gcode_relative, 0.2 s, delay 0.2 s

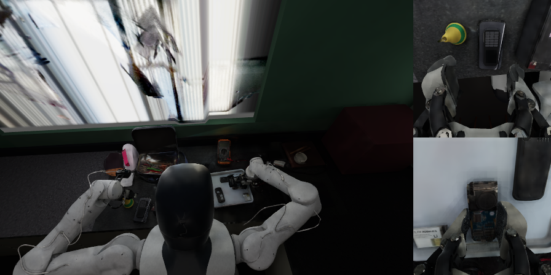R 411 -290 20, 2 35 -93, 100 8 6, 35. L 307 342 194, 30 -3 -95, -9 -100 0, 63. Camera -126 -67 1145, 65 -3 -76, -6 -100 -1

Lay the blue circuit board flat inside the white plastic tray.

T1 G91 G1 X0.0 Y0.0 Z0.0 A0.0 B0.0 C0.0 S51.8
T2 G91 G1 X0.0 Y0.0 Z0.0 A0.0 B0.0 C0.0 S63.4
